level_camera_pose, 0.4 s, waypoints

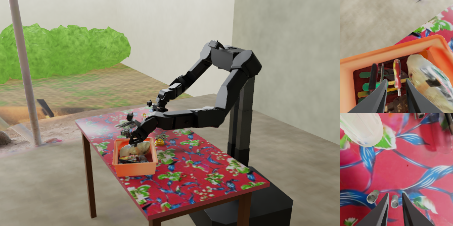R -91 768 1984, -33 91 -23, -58 0 82, 20. L -184 671 1440, -68 73 12, 17 0 99, 28. Camera 795, 0 34 94, 100 0 0
R477692746467591477442500582020 L454668610432573512517500599028

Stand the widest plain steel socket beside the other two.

R477687746467592477442500582022 L456667615432572513519500598034
